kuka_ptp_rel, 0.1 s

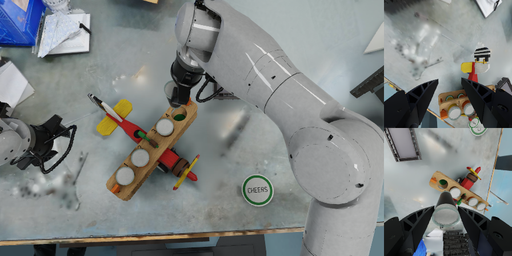R joints 42 -87 -51 -64 -93 -37 -65, 486 30 312, 1 25 -97, -99 17 4, 52. L joints 95 45 -82 -112 157 23 43, 380 339 237, 24 -11 -96, 74 -62 26, 59. Camera 120 6 1026, 34 -2 -94, -5 -100 0

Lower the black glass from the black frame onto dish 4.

R: PTP_REL {A1 -1.12, A2 0.79, A3 0.84, A4 -1.33, A5 -0.27, A6 -0.12, A7 2.59}
R: GRIP(10.9)
L: GRIP(59.7)
